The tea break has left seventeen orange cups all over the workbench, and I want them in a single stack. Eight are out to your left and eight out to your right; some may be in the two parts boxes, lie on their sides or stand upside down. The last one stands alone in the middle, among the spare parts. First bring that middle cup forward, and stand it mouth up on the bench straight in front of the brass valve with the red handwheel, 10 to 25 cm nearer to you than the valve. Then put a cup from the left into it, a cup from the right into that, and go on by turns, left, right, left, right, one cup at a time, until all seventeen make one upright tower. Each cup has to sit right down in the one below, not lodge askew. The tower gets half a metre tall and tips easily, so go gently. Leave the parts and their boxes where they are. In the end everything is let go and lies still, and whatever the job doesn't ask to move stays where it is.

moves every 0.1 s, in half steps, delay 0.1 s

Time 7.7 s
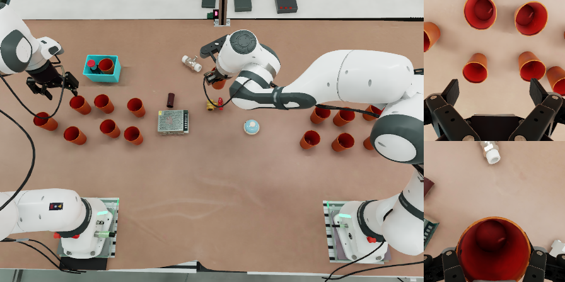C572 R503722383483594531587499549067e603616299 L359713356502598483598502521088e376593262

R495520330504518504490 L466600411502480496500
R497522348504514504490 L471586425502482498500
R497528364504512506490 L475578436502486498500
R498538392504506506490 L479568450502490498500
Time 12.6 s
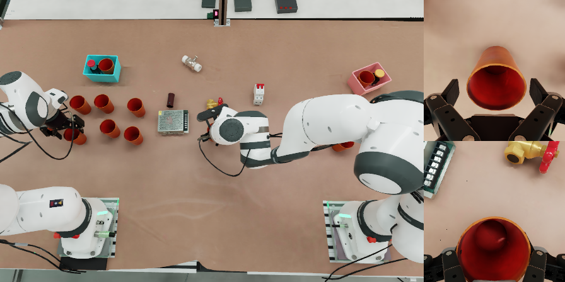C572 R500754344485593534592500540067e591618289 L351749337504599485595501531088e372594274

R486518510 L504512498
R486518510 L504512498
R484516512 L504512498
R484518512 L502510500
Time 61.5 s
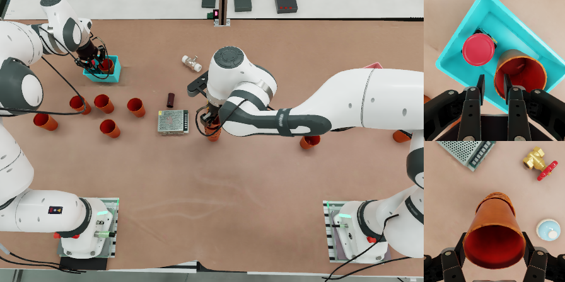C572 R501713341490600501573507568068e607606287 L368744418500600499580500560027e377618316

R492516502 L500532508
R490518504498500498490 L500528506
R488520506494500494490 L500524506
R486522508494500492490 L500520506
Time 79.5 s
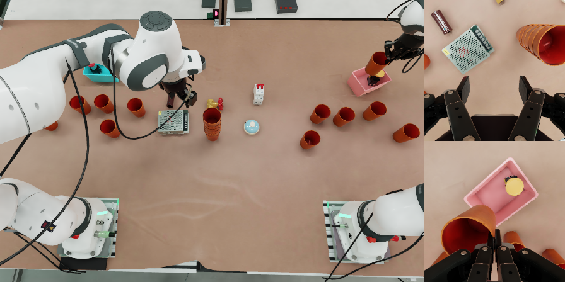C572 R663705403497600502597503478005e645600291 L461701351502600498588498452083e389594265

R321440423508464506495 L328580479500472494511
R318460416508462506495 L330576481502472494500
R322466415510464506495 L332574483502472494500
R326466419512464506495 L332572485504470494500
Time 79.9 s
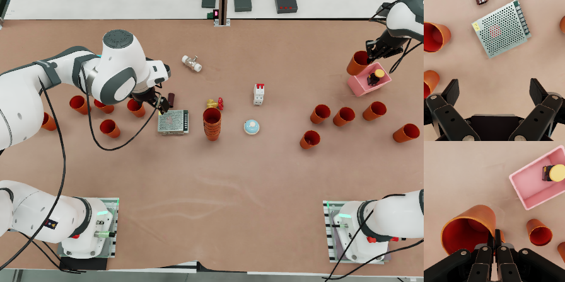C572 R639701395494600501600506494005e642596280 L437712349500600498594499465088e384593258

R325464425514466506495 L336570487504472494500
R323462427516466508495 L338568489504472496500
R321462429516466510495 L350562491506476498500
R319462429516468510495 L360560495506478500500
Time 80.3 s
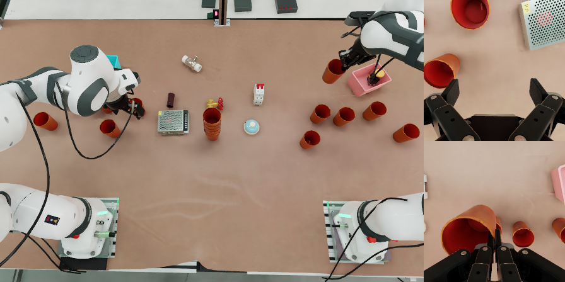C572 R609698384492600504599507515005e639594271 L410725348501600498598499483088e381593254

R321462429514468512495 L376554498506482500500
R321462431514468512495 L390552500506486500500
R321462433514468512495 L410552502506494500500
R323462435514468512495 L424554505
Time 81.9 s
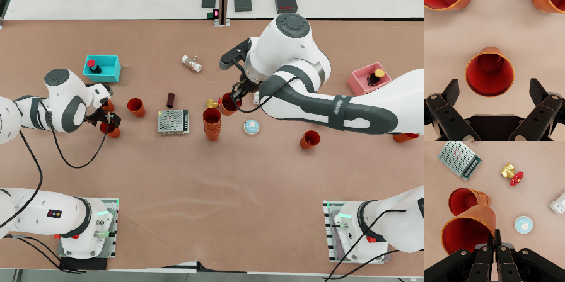C572 R516688349476597507572513569005e624596273 L389742347500600500600500491088e380593264

R420508494504496504495 L492506506
R434514499504498504495 L498504502
R454514503
R466514505 L504500502
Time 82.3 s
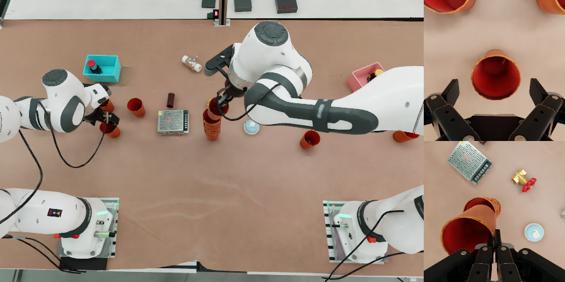C572 R508693348476597507571513569005e620598278 L387743347500600501599500490088e380593265

R476504506504498504495 L504498502
R480496506504498504495 L504498502
R480490504504498504495 L504498502
R482486504504498504495
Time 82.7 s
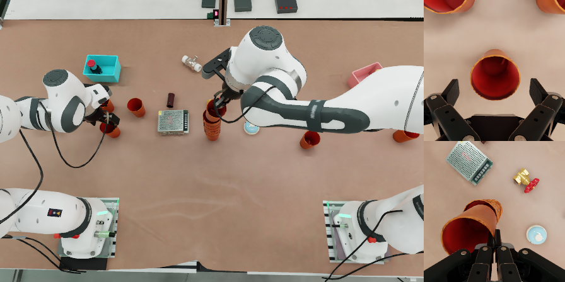C572 R507695348476597507571513569005e619599279 L388743347500600501599500489088e380593265

R482484504506498504495
R482484504506498504495
R482484504504500506495
R484486502
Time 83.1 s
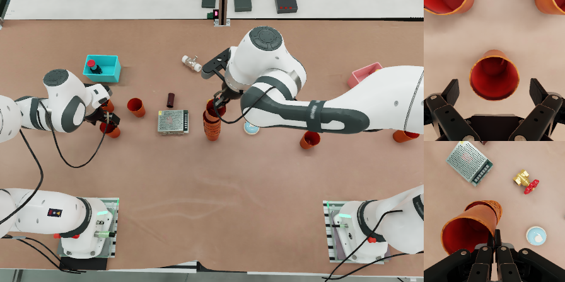C572 R506694348475596508571513570005e619599279 L388743347500600501599500489088e380593265

R490490502
R496494504
hold
hold
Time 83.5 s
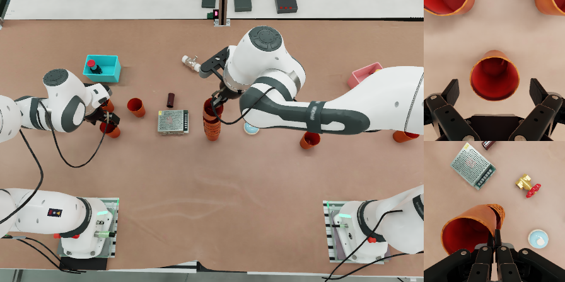C572 R504693348473596509570513570005e619599279 L388742347500600501599500489088e380593265

hold
hold
hold
hold
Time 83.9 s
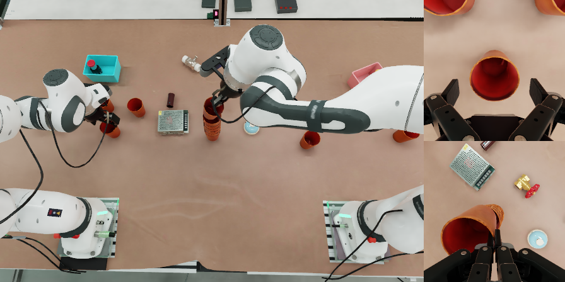C572 R504693349473596509571513570005e619599279 L388743347500600501599500490088e380593265

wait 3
R500504496500498502495 L500506502
R498506494500498504495 L502510504
R500506492500498506495 L502514506502500500500
R502512490 L502518506
R506514488 L500522506
R508512488 L500520506
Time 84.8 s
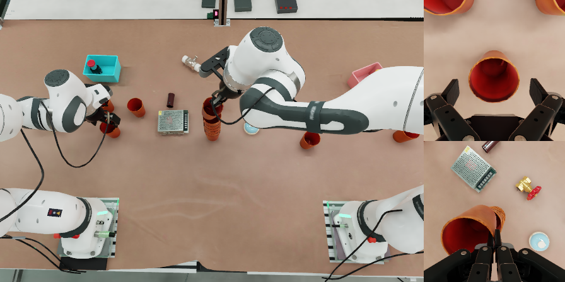C572 R504694349472595509571514570005e619599279 L388744347500600501599500490088e380593267

R508512488 L500520506
R510512490 L500522506
R510512490 L500518506
R510512490 L500518506
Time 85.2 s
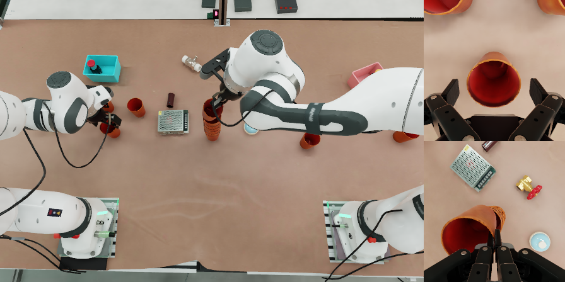C572 R504696348472595509571514569005e619599279 L388747347500600501599500490088e380594270

R510514490 L500520506
R508512490 L498518506
R508512488 L498520506
R510514488 L498520506
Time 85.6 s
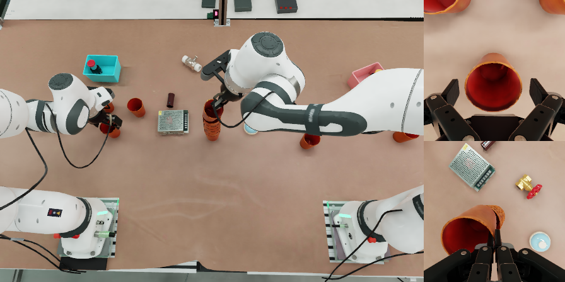C572 R505697348472595509571514569005e619599279 L388749347500600501599500490088e380594273

R510514488 L498518506
R506516490494496498495 L498512504
R504518494492496492495 L498508504
R502516496492496492495 L498504504
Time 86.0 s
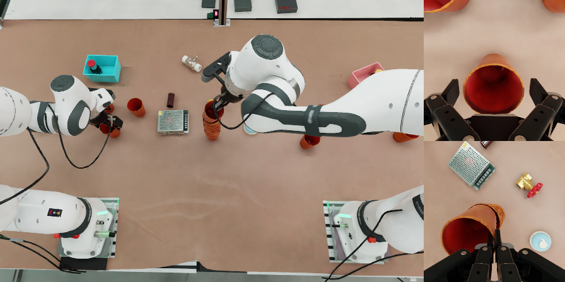C572 R505699348472596509571514569005e618599280 L388751347501600500599500490088e381594274

R498516498490496488495 L498502504
R494514502488498486495 L498502502502500500500
R494512502490498486495
R492512504490498484495
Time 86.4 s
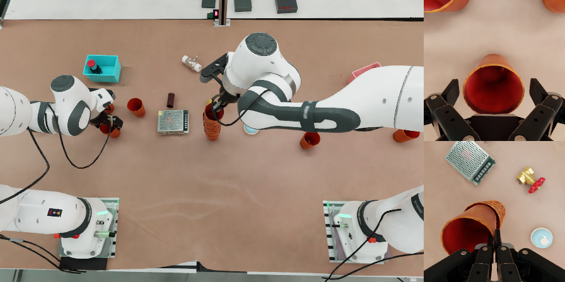C572 R505701348477597503571514569005e616601284 L388751347501600501599499490088e381594275

R492514504490498482495 L498502500500500500500
R494512502492498484495
R492514502492498484495
R494516504492500482495
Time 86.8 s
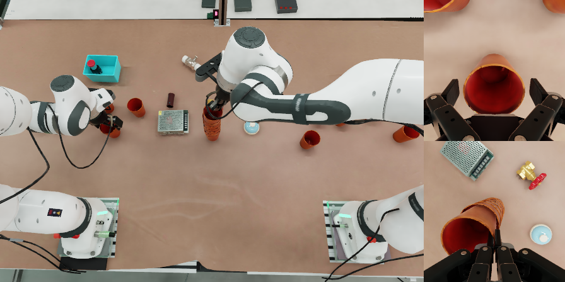C572 R504703348483599499571513569005e612604288 L388751347501600500600499490088e381594275

R496514502492500484495
R494514504494500486495
R494512504496498488495
R496516504496498488495
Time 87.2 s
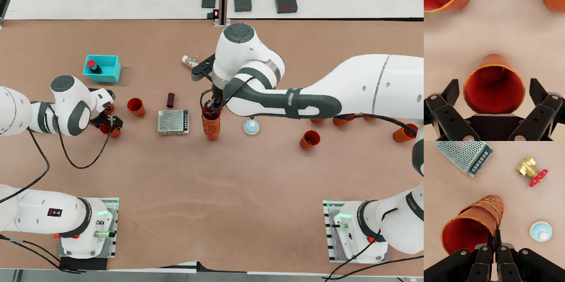C572 R503704349487599496572512568005e610606291 L388751347501600500600499490088e381595275

R496518502496498486495
R498522502496500488495
R500524500498500490495
R502522500500500492495
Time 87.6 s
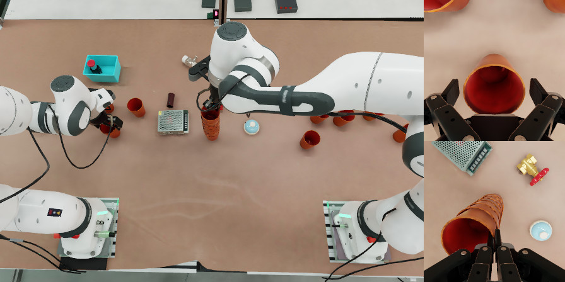C572 R502706350490599494572511568005e608608293 L388751347501600500600499490088e381595275

R500500500500500500495
R500500500
hold
hold
R500500500500500500523 L500500500500500500460
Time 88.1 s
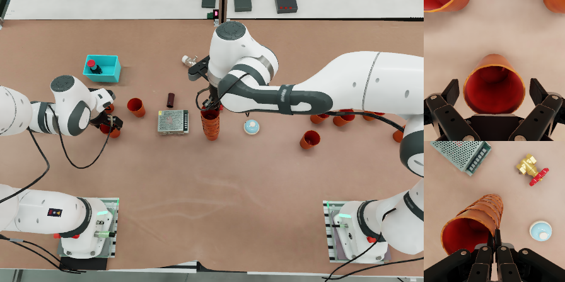C572 R502707350490599494572511568005e608609293 L388751347501600500600499490088e381595275

R500500500500500500523 L500500500500500500460
R500500498500500500523 L500500500500500500460
R500500496500500500511 L500500500500500500460
R498498494 L500500500500500500460
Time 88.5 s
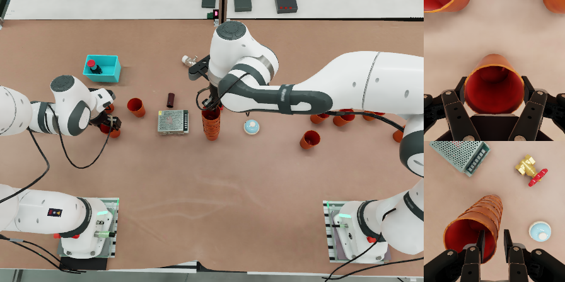C572 R502707350490599495573511568028e607609293 L388751347501600501600499490068e381595275

R498498494 L500500500500500500460
R500498496 L500500500500500500460
hold
R502496500
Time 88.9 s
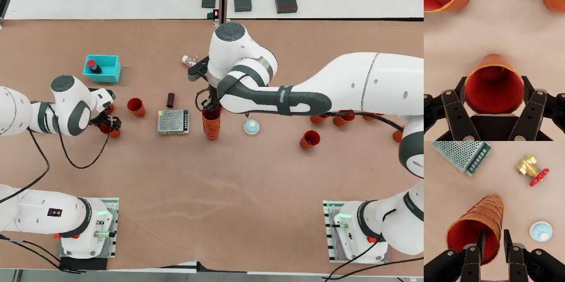C572 R502707350490599494573511568028e607609293 L388751347501600501600499490068e381595275

R502496500
hold
R502492500 L500494500
R504486500 L500490500
R506462500 L502464500
R510438500 L504440500
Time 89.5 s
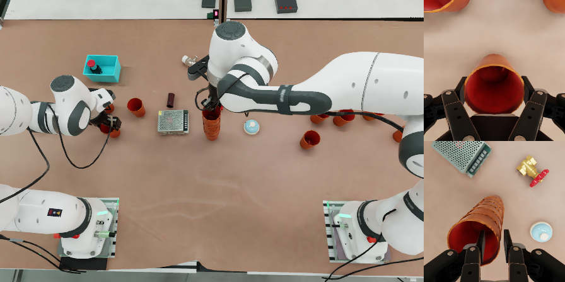C572 R501706350489599495573512568028e608608293 L388751348501600501600499490068e381594273

R524398498 L532404497502508498490
R536366497 L558374495504516498490
R590400488500504494540 L600356490508526496490
R638446481500508494540 L630348484512534492490
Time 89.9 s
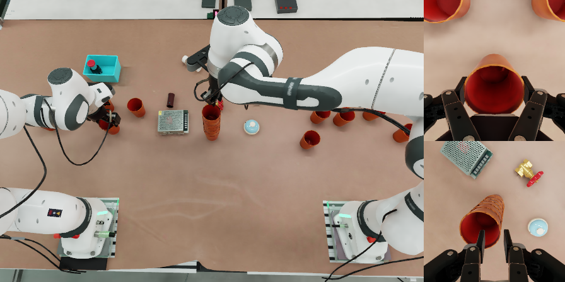C572 R503690351488599495574512567028e611605289 L393739350500600501599500485068e380593264

R679514473500510492540 L652354479512538490490
R703566466500512490540 L661362475510538488490
R707594460504514490533 L663370475508540488490
R703602456506514490520 L662374477508540488490
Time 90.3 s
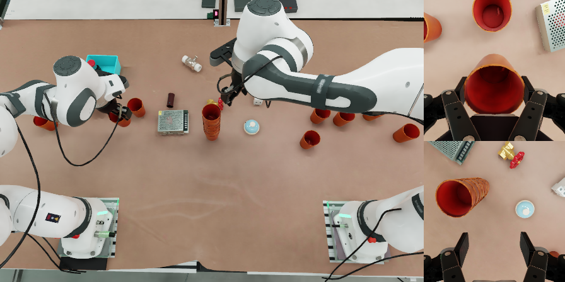C572 R525693349491599494578510562081e621598279 L414720349502600508595500468068e379593248

R697600454506514492507 L664376479506540488490
R693594454506514492500 L664378477506540488490
R691590458506512494500 L664378477504540488490
R689586460508512494500 L664378477504540488490
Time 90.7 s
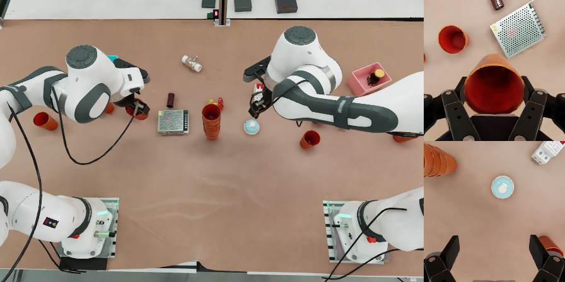C572 R555710344496600496584506554088e631594267 L439701349508599514586501449068e378594242

R683584459508512494500 L667380475502542488490
R679580459508512494500 L669384475502542488490
R663576461506512496500 L675402475500542490490
R651570463506510496500 L678420477500540490490
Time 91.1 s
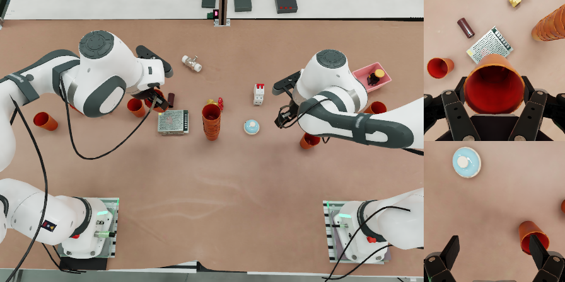C572 R579724340498600497588503547088e636593260 L461683348514597519575502434068e379593244

R631564468506508496500 L674448479498538492490
R615560472506504496500 L668468481496536494490
R592554478506500496500 L650488485496532496490
R578550481506498496500 L636500489496526496490
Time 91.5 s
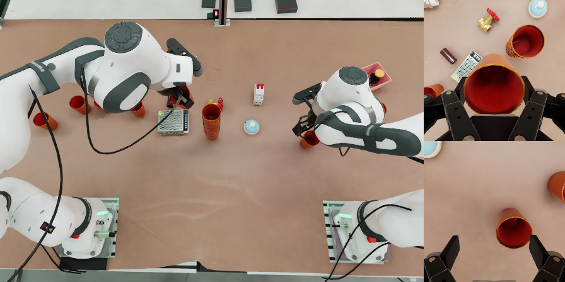C572 R593733338499600498590502543088e638592258 L480678346519597518566501425068e383593251

R560544485506496496500 L614514492498520498490
R548542489504494496500 L596522494498514498490
R534538493504494496500 L572530493498508500490
R524536496502492496500 L554532491
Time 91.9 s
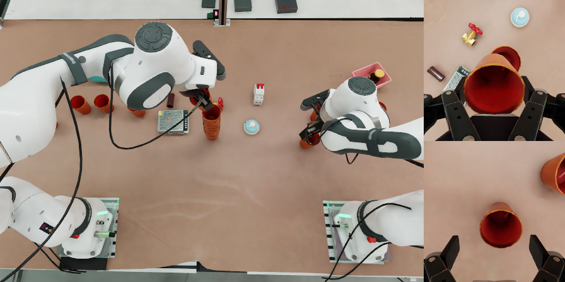C572 R599739336498600499591502542088e638592259 L494683346521597516560500420068e389593260

R516532498502492496500 L538528489
R514528500500492496500 L528522489
R514522500500492496500 L522512486
R514516500500494496500 L518506486
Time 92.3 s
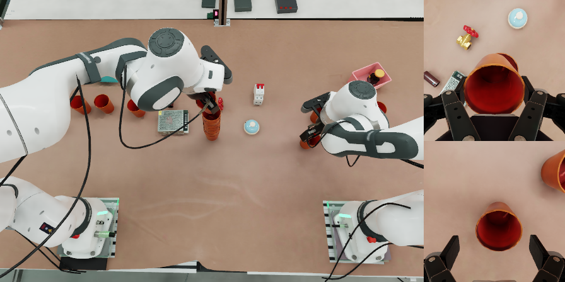C572 R599741335498600499591502542088e638593260 L496687347520597515560500420068e391594263

R514512502502494496500 L516500484
R512510502502494496500 L516498484
R512510500502494496500 L516496484
R512510498500494496500 L516498484
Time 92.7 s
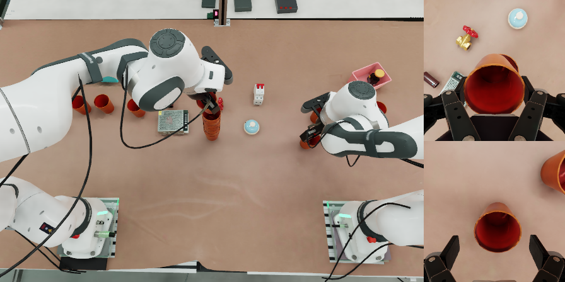C572 R600741336499600500590501543088e637593261 L496687347520597515560500420068e392594264

R508510498 L516498484
R504506498 L514498486
L508498490
L504498496
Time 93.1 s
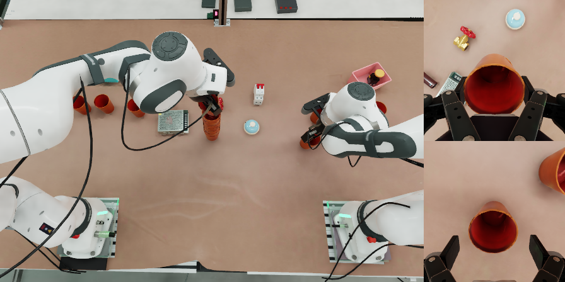C572 R601743336500600500589500545088e637593262 L498687345521597515560500420068e392594264

hold
L498498504
L498498504
L498498504
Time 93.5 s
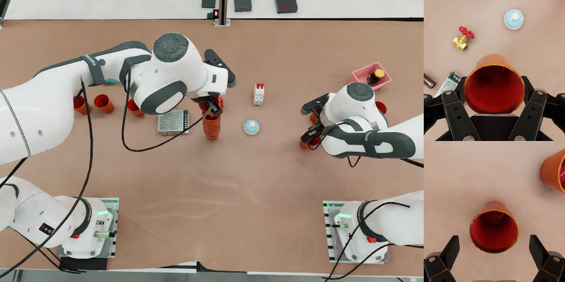C572 R601743336500600500589500545088e637593262 L498687345521597515560500420068e392594264

L498498504
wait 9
R498502504 L502502500
R496508506504500502500 L502504500
R496512506 L504506500
R498518504 L502510500
R500526498 L502514498
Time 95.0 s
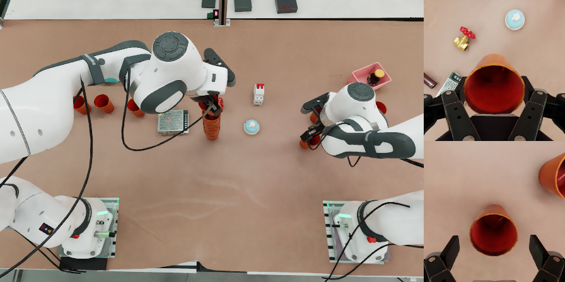C572 R600743337499600502589500545088e637593263 L498687345521597515560500420068e392594264

R500528496 L502514498
R500532494 L502514498
R500534494 L500516498
R502530496 L500514496
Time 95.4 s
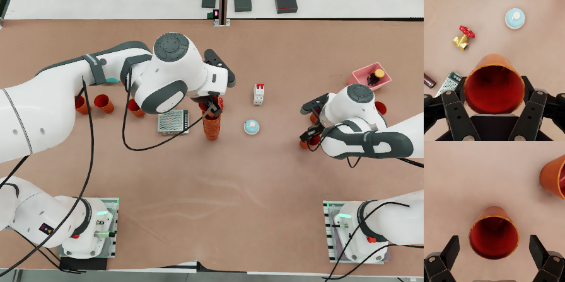C572 R600744337498600502589500545088e636593264 L498689345520597515560500420068e392594264

R502530496 L498516496
R502532496 L496518494
R500528496 L496518494
R500530494 L494520492
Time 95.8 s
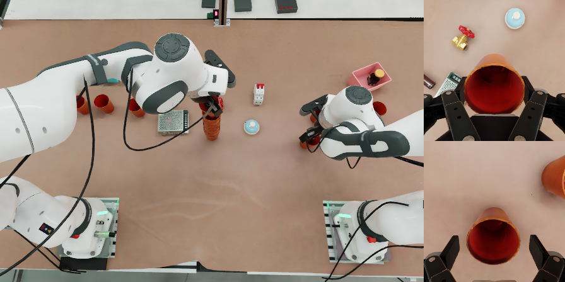C572 R600747337499600502589500546088e635593268 L498690345520597515560500420068e393594265

R500532494 L494520492
R500530496 L494518492
R500526494 L496520494498500502490
R500520492 L500522496496500506490
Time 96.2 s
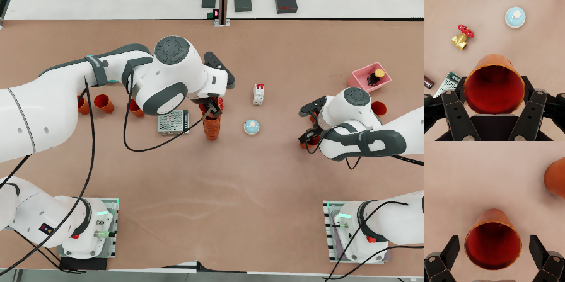C572 R601749337499600502589500546088e634594270 L497692345520597514560500420068e393594266

R500516492 L500522496494500508490
R500512494496504498500 L504524498492500512490
R502512492 L508522498490500512490
R502512492 L512518500490498512490
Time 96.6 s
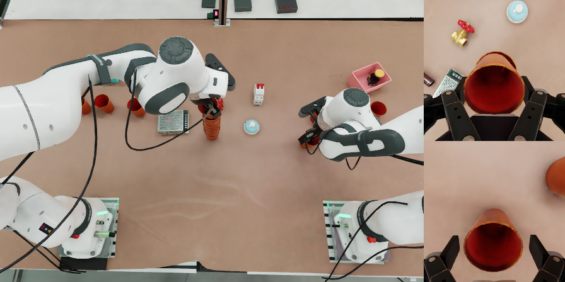C572 R600750337499600502589500546088e634594270 L496694345516598512559500419068e394595268

R502512492 L516518498488498512490
R502512492 L516518498488498514490
R502510492 L516516496490500512490
R500506496 L518518496490500512490
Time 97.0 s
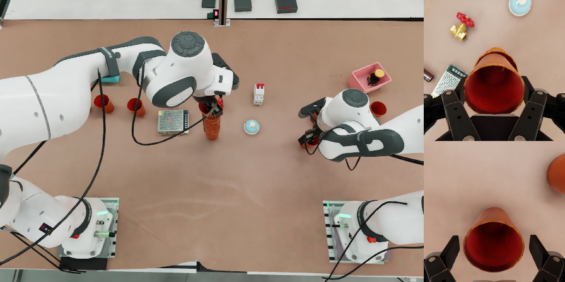C572 R601751336499600500589500545088e634594271 L497697346510599508560500420068e397597273

L518518494490500512490
L516516492490500512490
R498496504 L518516492490500510490
R498496504 L518514492492500508490
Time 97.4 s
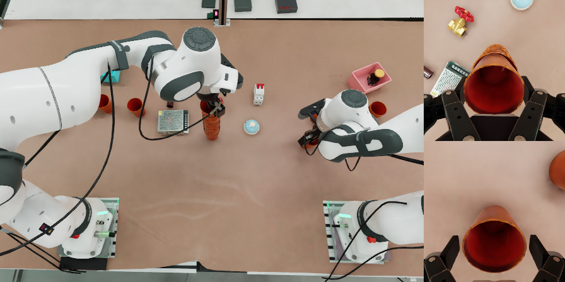C572 R601752335500600500589500545088e634594272 L498699347505600503560500420068e400598278

R498496504 L518514492492500508490
R500496504 L518514492494500508490
L516518490496500506490
L514520490
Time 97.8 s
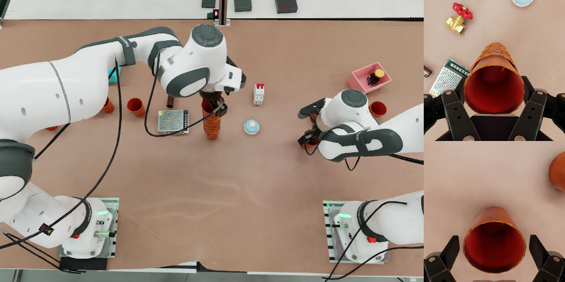C572 R601751336499600500590500545088e634594272 L499701348502600501560500420068e402600282

L512522488
L508524488
L508524488
L508524490
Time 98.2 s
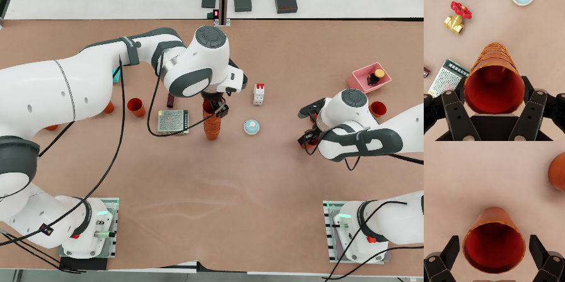C572 R601751336499600500590500545088e634594272 L499703348501600500560500420068e403601283

L508526490
R500500500 L500500500
L500500500
hold
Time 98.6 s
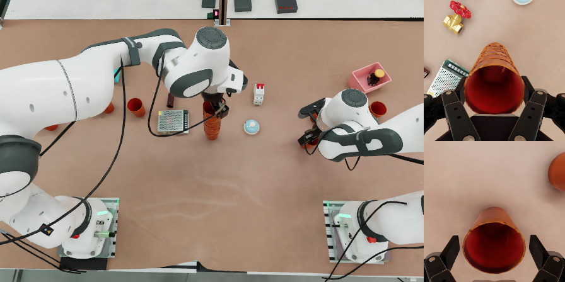C572 R601751336499600500589500545088e634594272 L499703348501600500560500420068e404601283

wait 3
R500500500500500500460 L500500498500500500520
R500500500500500500460 L500500498500500500520
R500500500500500500460 L500500498500500500520
R500500500500500500460 L502500498500500500513
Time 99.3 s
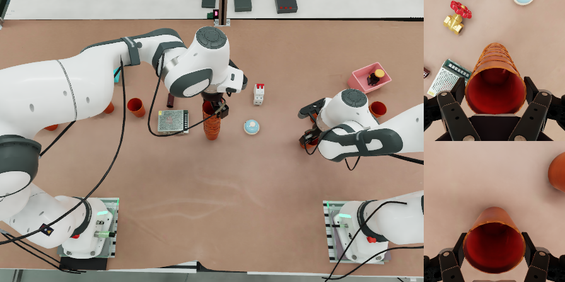C572 R601751336499600500589500545068e634594272 L499703348501600500560500420087e404601283

R500502498500500500460
R500502498500500500460
R500502498500500500460
hold
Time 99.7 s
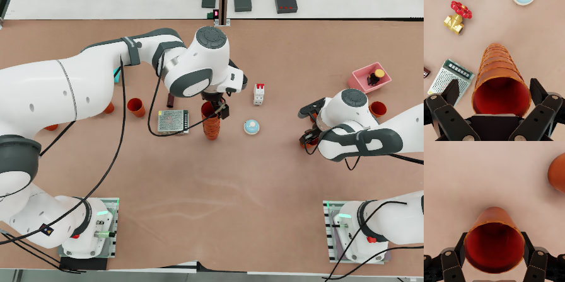C572 R601751336499600500589500545068e634594272 L499703348501600500560500420088e404601283

hold
hold
hold
hold
R500496498 L500494500
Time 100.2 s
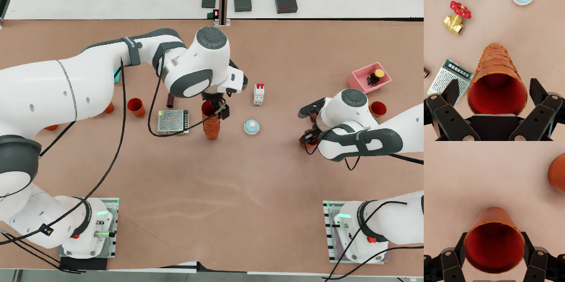C572 R601751336499600500589500545068e634594272 L499703348501600500560500420088e404601283

R500490498 L498488500
R500466498 L498462500
R498442498 L496438498
R472404501502496502490 L464414497500492500500
R446370507506490504490 L434400497500486500500
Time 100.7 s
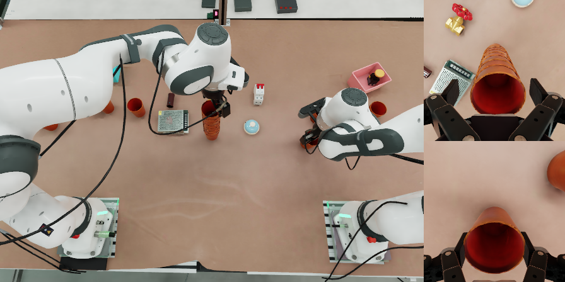C572 R600746336501600500589500545068e635593266 L499696349500600501561501421088e402600281

R408348508508484508490 L378430494498474500500
R382338504510478512490 L336466491498462498500
R364342501510476512490 L306510486496456496500
R358350499508474514490 L290540482496452496500
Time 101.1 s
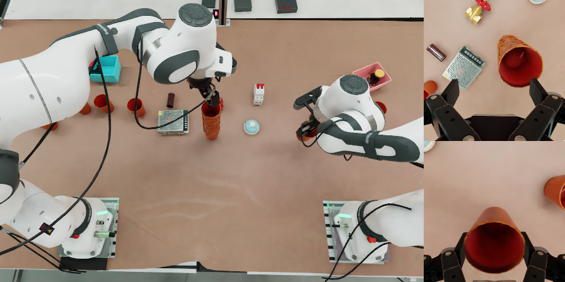C572 R587728339499600505585499552068e638593256 L483689352498600501571502429088e396597274

R354358501506474514490 L292554478498450494500
R352362503504474514490 L296556478500450492500
R352364503504474512490 L302554476502450492500
R350364503502474512490 L306552476504450492500
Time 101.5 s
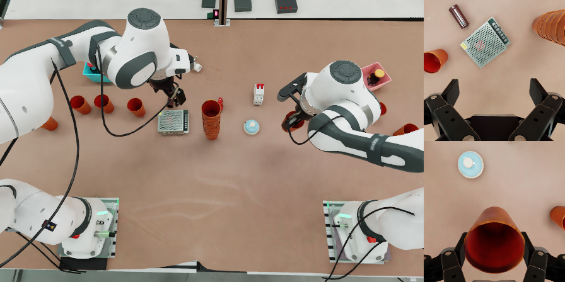C572 R567709340494599510578498563068e640593250 L453697353497600500585503447088e387593262

R348366503502474512490 L308550476504448492500
R346370505502474512490 L310550476504448492500
R342378509500472512490 L312550478504448492500
R338386511500472510490 L314550480504450492500
